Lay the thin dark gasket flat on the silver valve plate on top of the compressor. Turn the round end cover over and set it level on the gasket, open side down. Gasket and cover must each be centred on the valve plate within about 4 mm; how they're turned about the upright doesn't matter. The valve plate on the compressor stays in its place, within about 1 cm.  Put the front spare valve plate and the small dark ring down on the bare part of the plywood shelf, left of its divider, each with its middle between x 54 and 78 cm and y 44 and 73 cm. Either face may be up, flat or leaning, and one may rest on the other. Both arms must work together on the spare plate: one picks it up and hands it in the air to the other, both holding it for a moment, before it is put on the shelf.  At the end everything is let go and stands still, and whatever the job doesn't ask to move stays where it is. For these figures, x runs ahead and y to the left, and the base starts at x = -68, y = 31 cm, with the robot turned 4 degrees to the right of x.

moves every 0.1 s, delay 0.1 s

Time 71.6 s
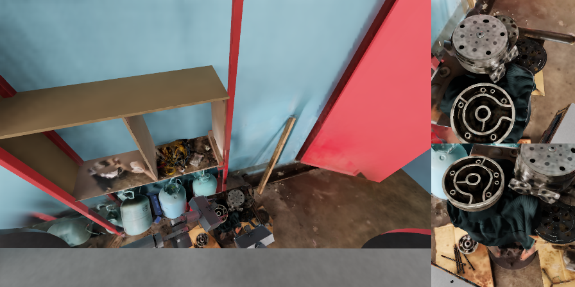C550 R532756316469567567591500542096e594656212 L505742336561567543557500418096e399667254 E500550

B522500493
B522500493
B522499493
B522499494
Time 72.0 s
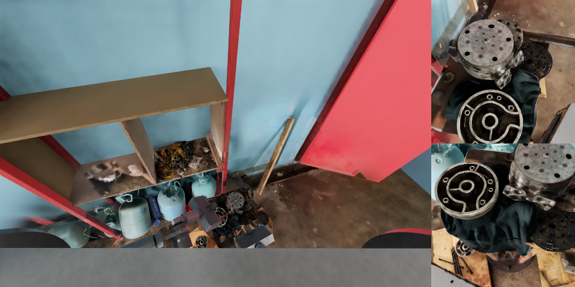C551 R529756318470567567591500541096e590657213 L501743337561567543557500418096e395667255 E500550

B522499494
B522499494
B522499493
B522499493
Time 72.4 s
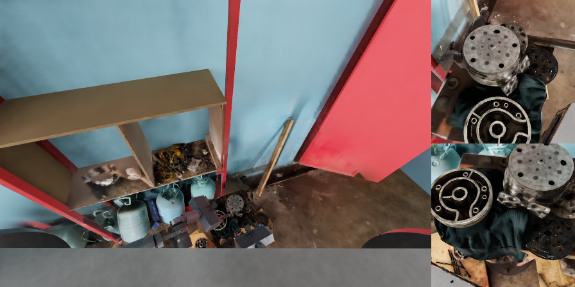C550 R534754322468567567590500544096e598654219 L507741341560567544559500419096e402665256 E500550

B517499495
B512499496
B507499498
hold
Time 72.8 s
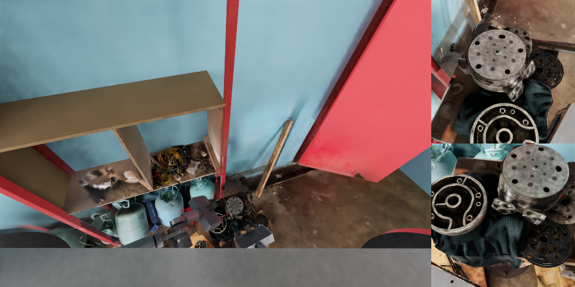C550 R533756319469567567590500543096e596657215 L505743339561567543558500419096e400667255 E500550

hold
hold
hold
R502506499504499498460
R504511499507497495460
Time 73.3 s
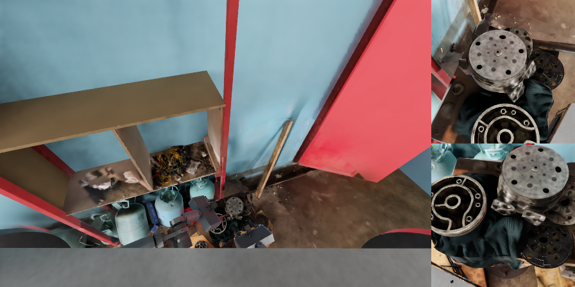C550 R533757319469567568590499543084e596657216 L505743339561567543558500419096e400667255 E500550

R504513500507497494460
R504512500506498494460
R504513500506498494471
R504513500507497494487
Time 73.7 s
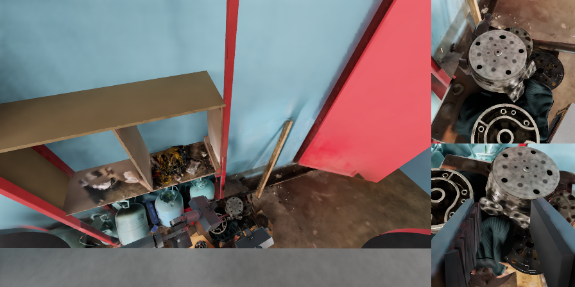C550 R535761319471562573588488545027e596659218 L505743339561567543558500419096e400667255 E500550

R504513500507497493495
R504512500506498494500
R504512500506498494500
R504513500507497493500
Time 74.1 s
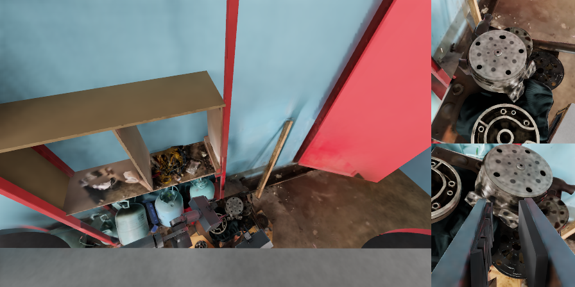C550 R536767319474557578585475546014e595661224 L505743339561567543558500419096e400667255 E500550

R504513501507497494500
R504512501506498494500
R504512501506498494500
R504513501507498494500
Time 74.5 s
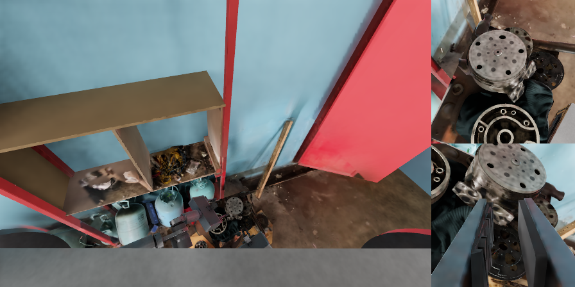C550 R538772319476551583580462546014e593664235 L505743339561567543558500419096e400667255 E500550

R505514502507497493500
R505512505507497494500
R504515499507498494500 L500503500
R504515499507498493500
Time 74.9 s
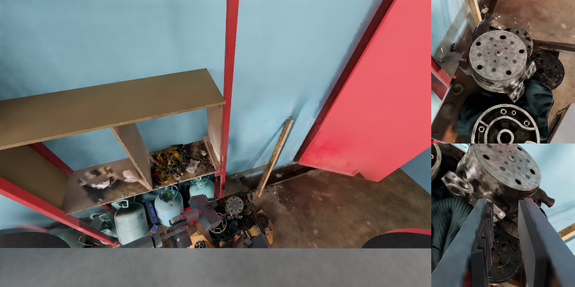C550 R542773316479543588575449543014e592667249 L507739337561567543557500418096e399668254 E500550

R503515500507497494500 L500497500
R503514500506497494500 L500494499
R504514500507498494500 L500493499
R504515499507498494500 L500492499
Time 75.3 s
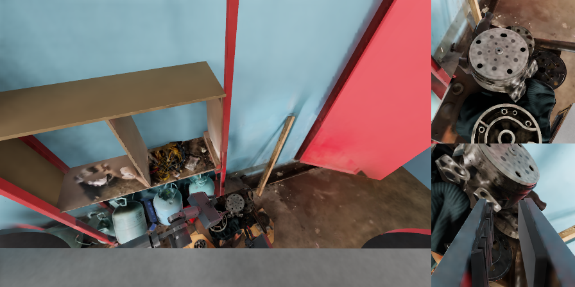C550 R541766312480536591568438540014e589664246 L505728333561567543557500418096e395666250 E500550

R502516499508497493500 L500492498
R502514499507497494500 L500491498
R502514500507497495500 L499491499
R504516500507498494500 L499491499
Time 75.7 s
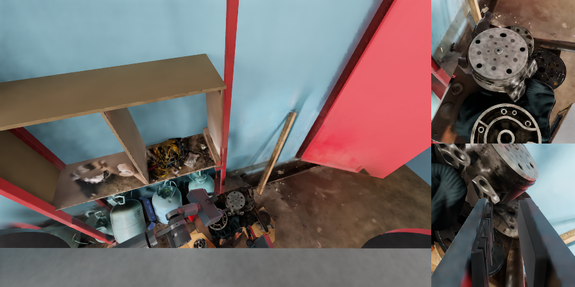C550 R548765319477529593559428537014e596668254 L510723339560567544559500419096e402670253 E500550

R504516499508497493500 L500491499
R502514499508497494500 L500490499
R502514499507498494500 L499490499
R503515499507498494500 L499490499
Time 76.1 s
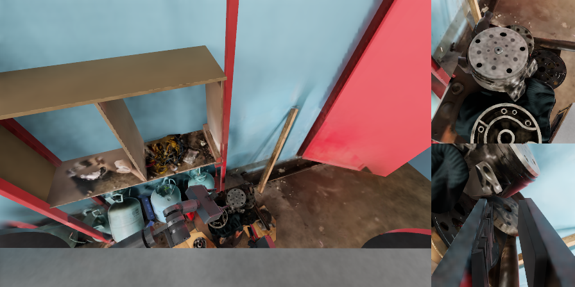C550 R545759316477522595552420531014e590666249 L505712336561567543558500418096e397668252 E500550

R504516499508497494500 L500490499
R504515499507497494500 L500491499
R503515499507498494500 L499491499
R504516500508498494500 L499490499
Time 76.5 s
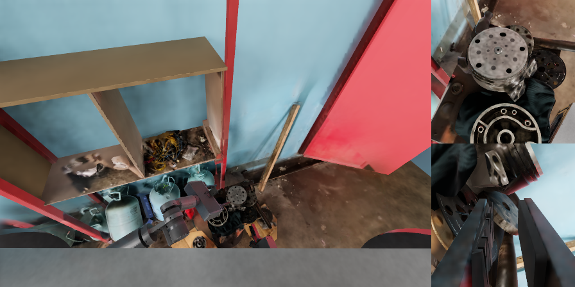C550 R546753320475513596542412523014e590667252 L505701341561567543557500418096e397667257 E500550

R504516500508497494500 L499490499
R503515499507498494500 L499491500
R503515499507498494500 L500491500
R504515499508498494500 L499490499
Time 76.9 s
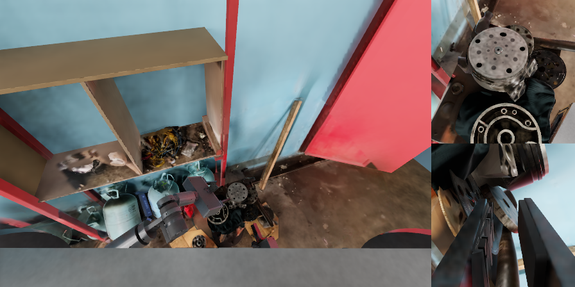C550 R553751318472506596533407515014e598669250 L511693339561567543558500418096e406669256 E500550

R504515499508498493500 L499490499
R503515499507497494500 L499491499
R504515499507497494500 L499491499
R505515500507498494500 L500491500
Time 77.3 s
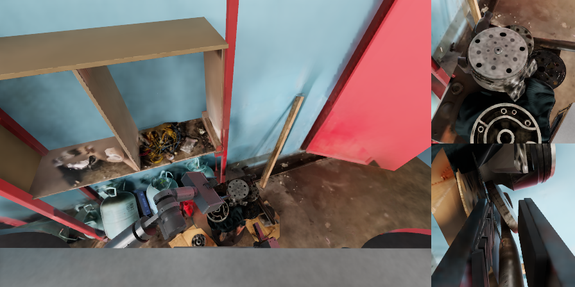C550 R548741318469498595524403506014e593665250 L504678339561567543558500418096e403663259 E500550

R504516500507498494500 L500490500
R503515499507498494500 L499490499
R503513499506498494500 L499491499
R504513500505498495500 L499491499
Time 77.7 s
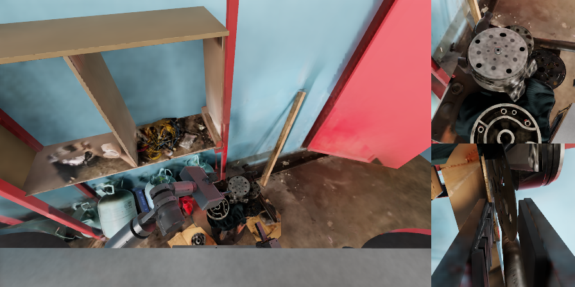C550 R554743316466491594515401496014e599671248 L508674338561567543557500418096e411667260 E500550

R504511500505498495500 L499490499
R503510500505498496500 L500491500
R502509499504498496500 L499492500
R502509499504499496500 L499493499
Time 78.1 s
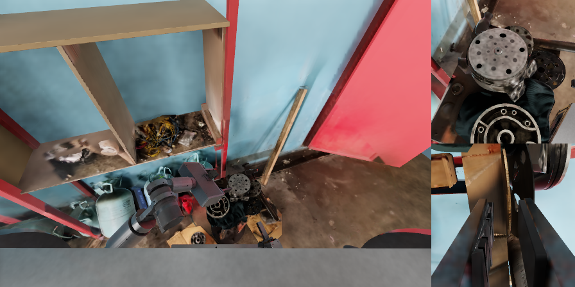C551 R554739312463487592508401489014e600670245 L507666334561567543557500418096e413664258 E500550

R502491499507499500500 L500493499
R502476497509500504500 L500494500
R501484498505500502500 L499494500
R501497499 L500496500
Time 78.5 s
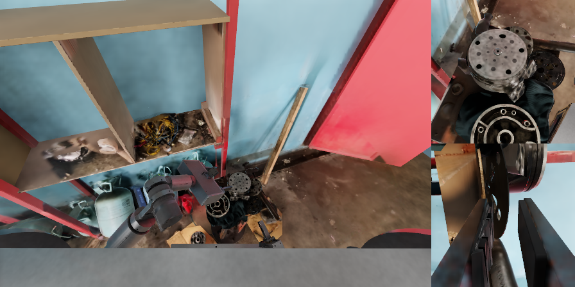C550 R553730318463477590509403479014e600669250 L506661341562567542556500417096e413662267 E500550

R502500499e490498507 L500497500
Re483497511 L500498500
R504501504e485498506
R502501502e488499498
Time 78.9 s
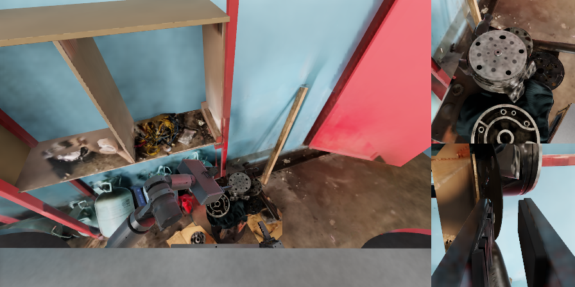C550 R553729317463477590509403479014e602669251 L506660341562567542556500417096e413661267 E500550

Re488499496
Re488499497
Re488499497
Re489499496
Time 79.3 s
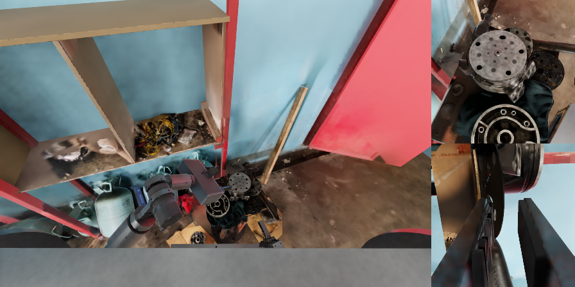C550 R553729318463477590509403479014e602669251 L506660341562567542556500417096e414661267 E500550

Re489499496
R501501501e499500502
R501504503499501499500e501500497
R502507504497502498500e506501489
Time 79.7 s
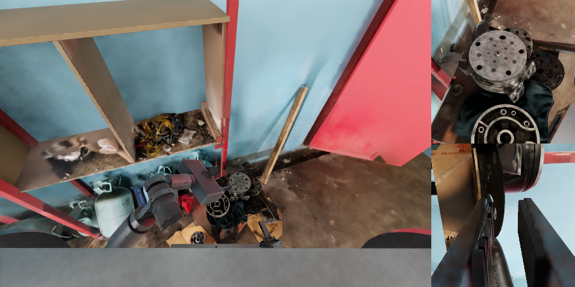C550 R554730318463478590509403479014e603669251 L506660341562567542556500417096e414661267 E500550

R501509504496502497500e510500483
R508511507495504497500e512500481
R504510507494503497500e514500477
R503509505493502496500e518498473
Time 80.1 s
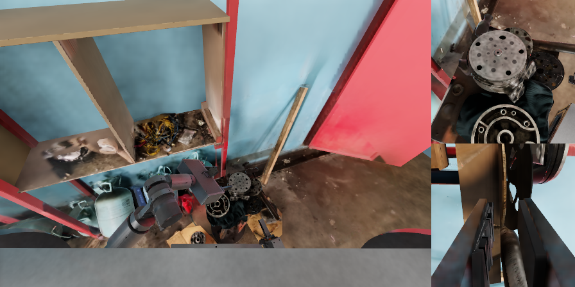C550 R555734321466486593504401486014e607669244 L506660341562567542556500417096e414661267 E500550

R504507504493502496500e519497472
R504504503492502496500e520495471
R502500501491501497500e521493469
R501496498492500498500e521492469
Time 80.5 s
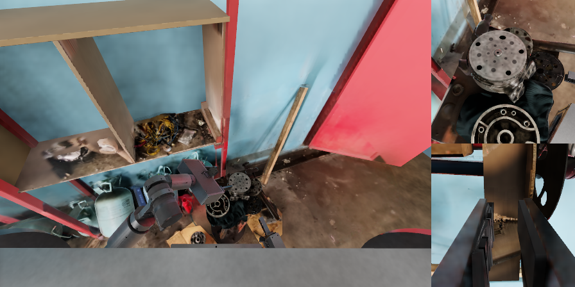C550 R556736324469499595498400498014e615667231 L506660341562567542556500417096e414661267 E500550

R500493496492499498500e520490471
R498490494491498498500e521489471
R497487492492498498500e520488473
R496485491493498499500e517489477
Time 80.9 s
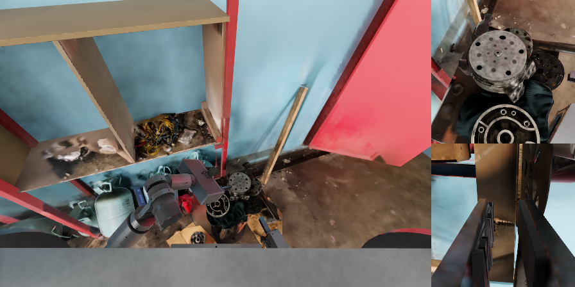C550 R555733322467512594495401512014e623663219 L506660341562567542556500417096e414661267 E500550

R496485491494497499500e515490480
R496487492495497499500e512491484
R497490494497498500500e509494489
R498494496e505496494
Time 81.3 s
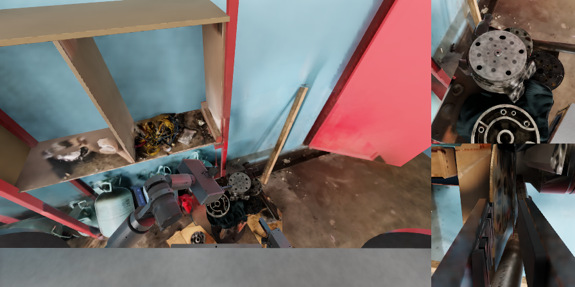C550 R553727319464521591494402520014e629659211 L506660341562567542556500417096e414661267 E500550

R499498498e502498497
hold
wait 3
R496502509501500500500e497505508
R488506528504500501500e488514525
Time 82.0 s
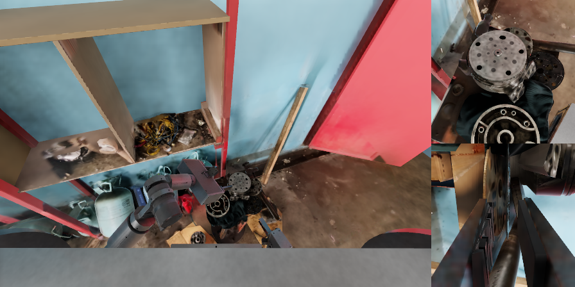C550 R553726319463521591494402520014e629659211 L506660341562567542556500417096e414661267 E500550

R486505533505500502500e485516529
R492501518e492508515
R498500504
hold
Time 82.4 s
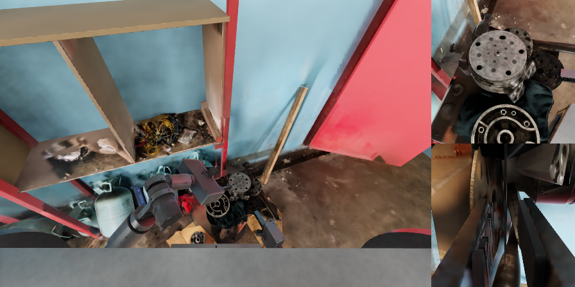C550 R549728328463516592495401515014e625663219 L506660341562567542556500417096e414661267 E500550

hold
hold
R500500500500500500486
R500500500500500500486
hold
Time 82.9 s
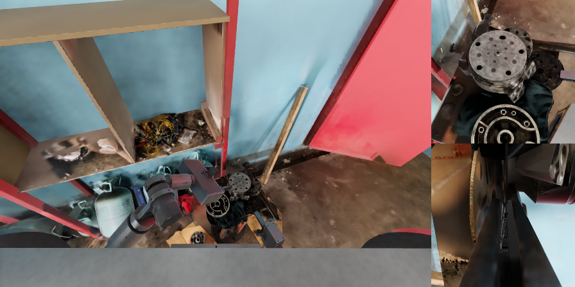C550 R549727328463516592495401515000e625663219 L506660341562567542556500417096e414661267 E500550

hold
hold
hold
hold
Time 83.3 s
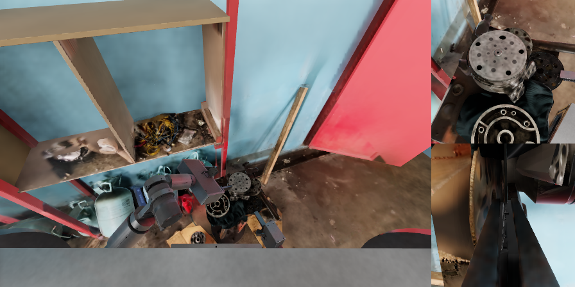C550 R549727328463516592495401515001e625663219 L506660341562567542556500417096e414661267 E500550

hold
hold
R507498484e508494488
R520492455e520482467
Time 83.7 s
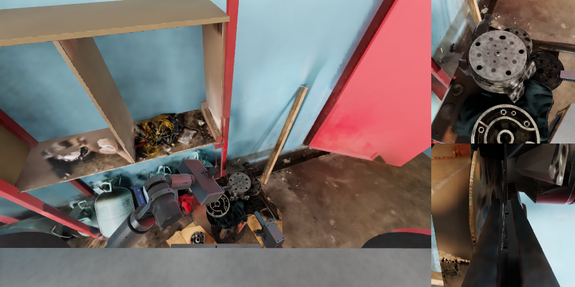C550 R549727328463516592495401515000e625663219 L506660341562567542556500417096e414661267 E500550

R522490449e522479463
R511496473e512488481
R502500494
hold
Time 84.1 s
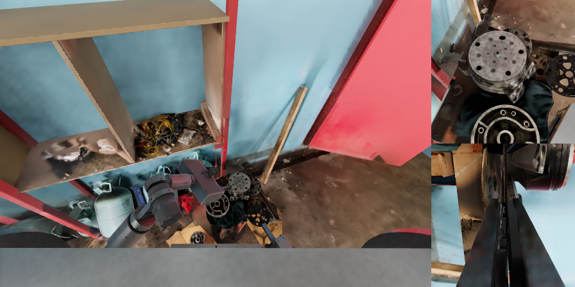C550 R555724313463516592495401515001e632657208 L506660341562567542556500417096e414661267 E500550

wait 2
R494477504504500501499
R487454508509500503499
R485448509510500504499
R485448509510500503499
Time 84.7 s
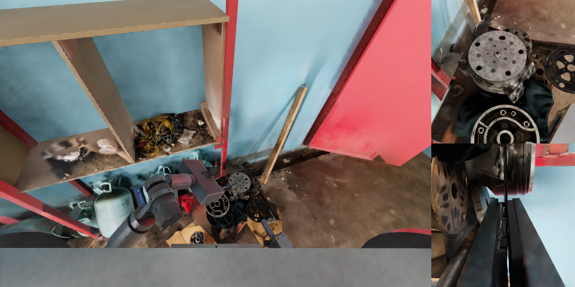C550 R552711315463507593498400507001e631656207 L506660341562567542556500417096e414661267 E500550

R492471504506500502499
R498494500
hold
hold
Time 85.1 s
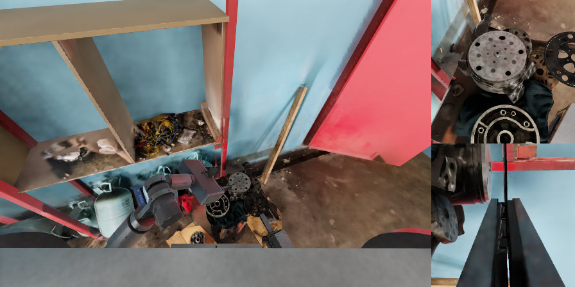C550 R549701317463500593500400500002e629656207 L506660341562567542556500417096e414661267 E500550

hold
R491504517e492508511
R472511555e471524539
R458510583e457531560
R464502570e464523552
R483498531e484509523
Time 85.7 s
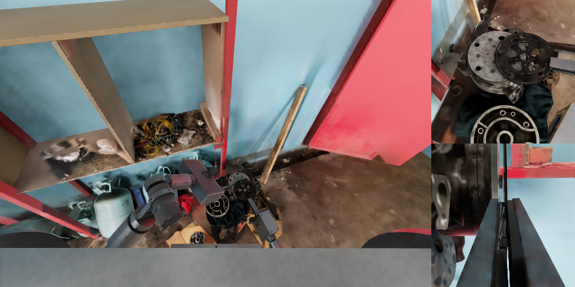C550 R537705340462500593500400500002e620664221 L506660341562567542556500417096e414661267 E500550

R496499506
hold
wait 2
R500502500e501500500
R500504500e500501501
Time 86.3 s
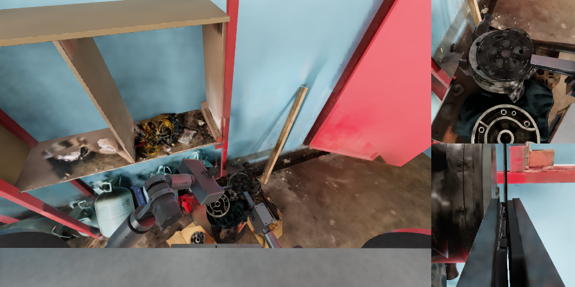C550 R535705344463500593500400500002e616666226 L506660341562567542556500417096e414661267 E500550

R500504500e500500501
R500502500e500500500
hold
hold
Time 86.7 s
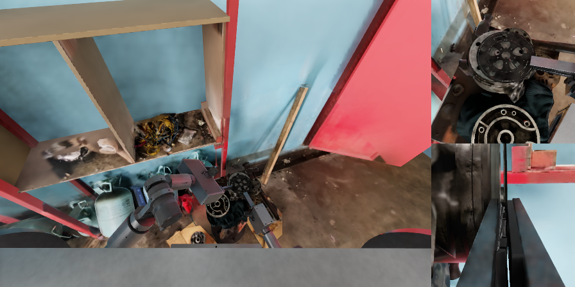C550 R535706344462500593500400500002e616666227 L506660341562567542556500417096e414661267 E500550

hold
hold
R500501500499500500514
R500501500500500500508
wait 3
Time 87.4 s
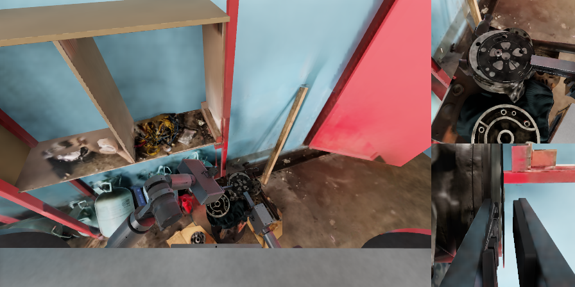C550 R535706344463499593500400500008e616666227 L506660341562567542556500417096e414661267 E500550

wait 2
R501500498
R502500496
R502500495
R502500496
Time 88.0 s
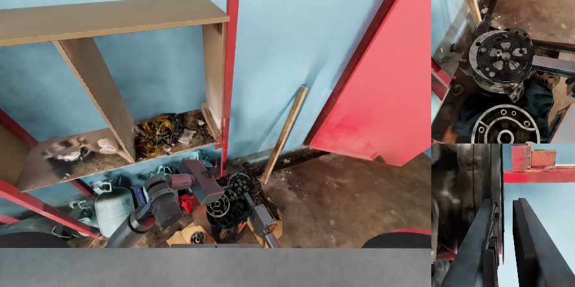C550 R535706343463499593500400500008e616666226 L506660341562567542556500417096e414661267 E500550

R502501497
R501501497
R501500497
R501500497
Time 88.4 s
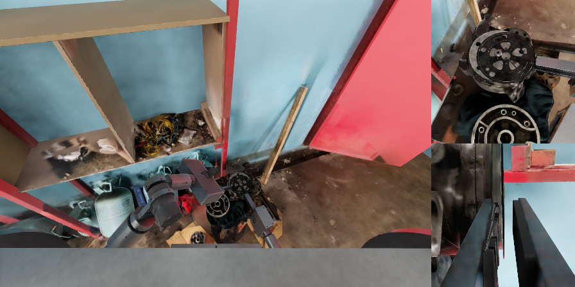C550 R536706342463499593500400500008e617665225 L506660341562567542556500417096e414661267 E500550

R501501497
R501501498
R501496499
R500492499
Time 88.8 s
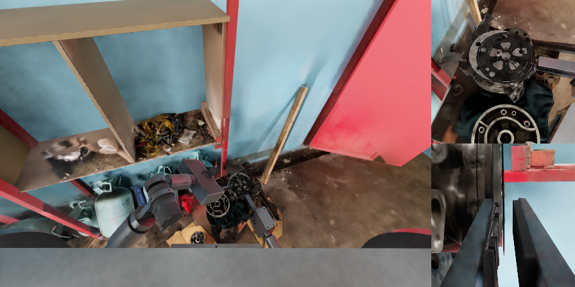C550 R536706341462499593500400500008e617665224 L506660341562567542556500417096e414661267 E500550

R500496500
hold
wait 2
R500500506e500502503
R498500518e497504512
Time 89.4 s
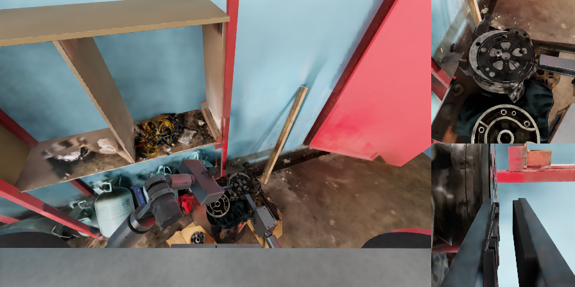C550 R536704341462500593500400500008e618665223 L506660341562567542556500417096e414661267 E500550

R497500520e496505514
R499500511e499503507
R500500503
hold
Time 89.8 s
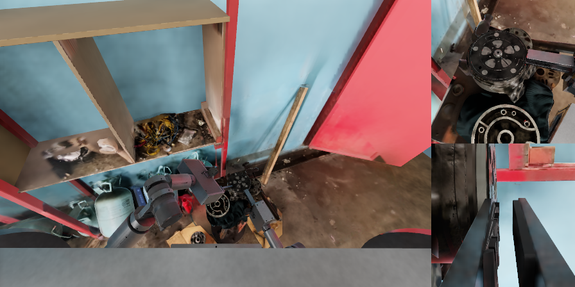C550 R535704347462500593500400500008e617666227 L506660341562567542556500417096e414661267 E500550

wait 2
R492489486500495500500
R483478472500491499500
R481475466500490499532
R482475466500490500532
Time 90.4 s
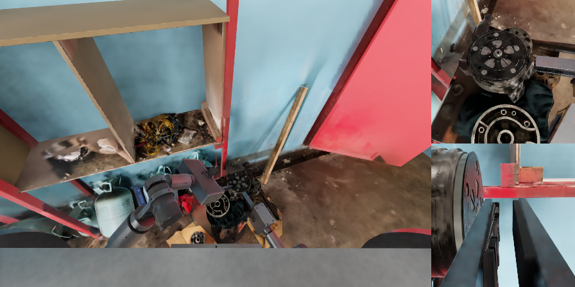C550 R531698340455500589500400500019e621665224 L506660341562567542556500417096e414661267 E500550

R482475466500490500509
R481475466500491499500
R490486481500495499500
R498497495
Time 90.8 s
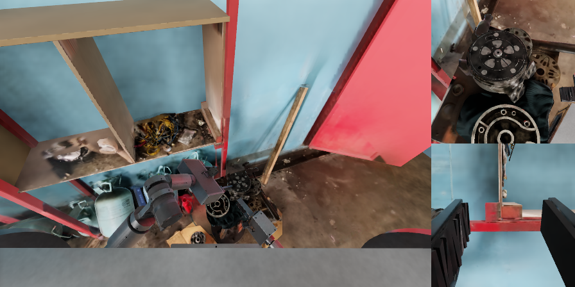C550 R523688327443500582499400500040e628662218 L506660341562567542556500417096e414661267 E500550

hold
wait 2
R499504500e499501501
R496516499e493503504
R492530497499501500500e487504507
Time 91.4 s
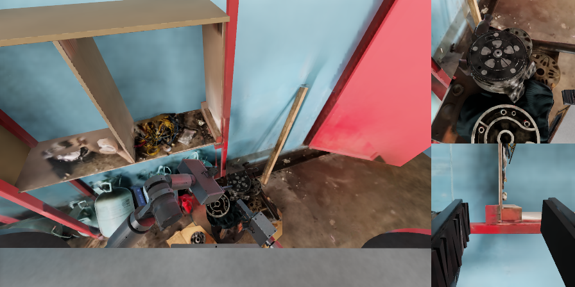C550 R522689326443500582499400500040e628663218 L506660341562567542556500417096e414661267 E500550

R489539494e481506510
R487543490e478506512
R486543487e476506513
R486540484e476505513
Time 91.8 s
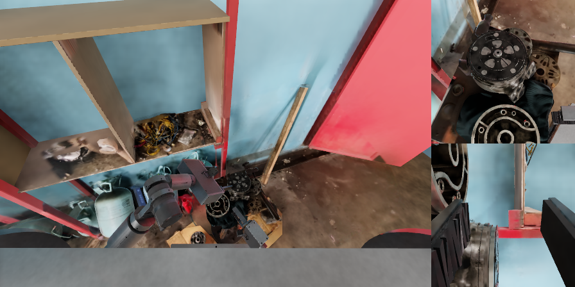C550 R518706322444501583499400500040e621664222 L506660341562567542556500417096e414661267 E500550

R487533484e478504512
R490524486500499500500e483503510
R494514491e490502506
R497505497e495501503
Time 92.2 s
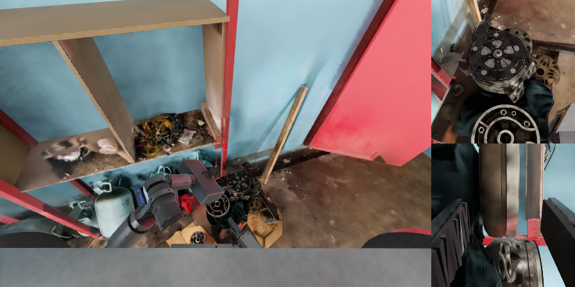C550 R513719316443501582499400500040e613666227 L506660341562567542556500417096e414661267 E500550

hold
hold
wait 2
R493501510e493502509
R480500529e481505523
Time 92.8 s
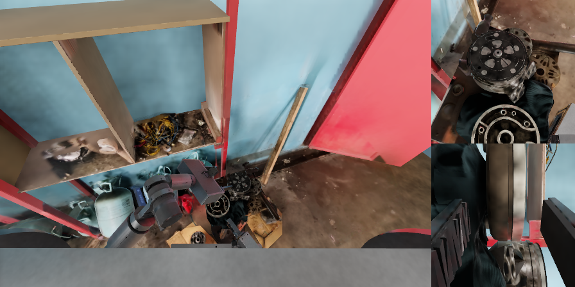C550 R512719317443501582499400501040e612666228 L506660341562567542556500417096e414661267 E500550

R478498533e479505525
R489498517e489502513
R497499504
hold
